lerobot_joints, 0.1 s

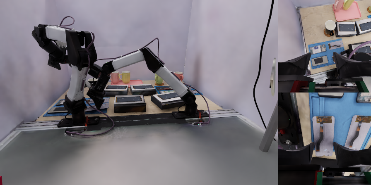R joints 73 138 118 -42 -11 -18, 142 230 36, -5 49 -87, 100 6 -3, 72. L joints 49 62 71 -66 46 45, 230 404 258, 78 -19 -59, -21 -98 4, 85. Camera -662 72 419, 93 -11 -36, -12 -99 0
{"right_j1.pos": 72.6, "right_j2.pos": 138.1, "right_j3.pos": 118.4, "right_j4.pos": -42.0, "right_j5.pos": -11.0, "right_j6.pos": -17.8, "right_grip.pos": 84, "left_j1.pos": 48.9, "left_j2.pos": 61.8, "left_j3.pos": 71.1, "left_j4.pos": -65.6, "left_j5.pos": 46.3, "left_j6.pos": 44.7, "left_grip.pos": 99}

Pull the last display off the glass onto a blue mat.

{"right_j1.pos": 72.4, "right_j2.pos": 140.0, "right_j3.pos": 120.4, "right_j4.pos": -37.9, "right_j5.pos": -9.2, "right_j6.pos": -14.5, "right_grip.pos": 72, "left_j1.pos": 49.1, "left_j2.pos": 62.4, "left_j3.pos": 71.7, "left_j4.pos": -64.8, "left_j5.pos": 46.3, "left_j6.pos": 45.1, "left_grip.pos": 100}
